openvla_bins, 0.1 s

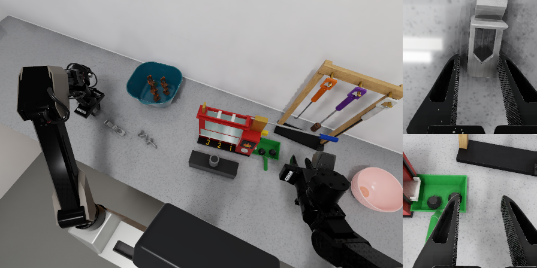R 299 79 574, 23 -56 80, 96 25 -10, 39. L -467 -101 835, -22 33 92, 40 -83 39, 34. Camera 727, 0 -42 -91

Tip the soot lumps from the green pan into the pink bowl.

122 132 134 126 128 128 101 128 128 128 128 128 128 88
